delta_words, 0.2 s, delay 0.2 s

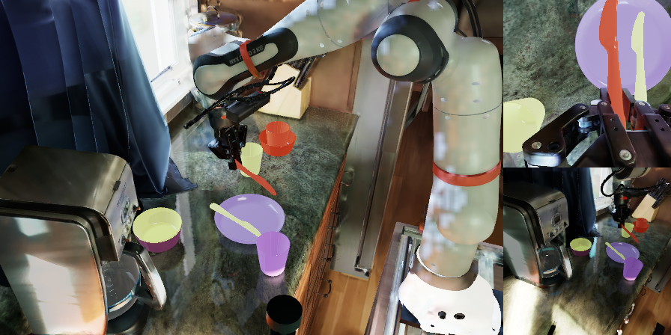R -44 697 980, 21 97 -16, -58 -1 -82, 20. Camera 835, 0 59 81, 100 0 0

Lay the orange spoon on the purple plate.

R left 8 down 58 near 21 tipnear 1 ccw 3 tipright 2 close 19
